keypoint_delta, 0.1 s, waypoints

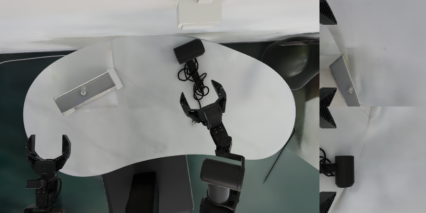R 125 973 -78, -32 60 73, 92 2 39, 108. L -414 959 -248, 0 25 97, 100 4 -1, 108. Camera 1166, -1 99 -17, 100 1 0

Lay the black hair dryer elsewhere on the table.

R501509503505497504496496501
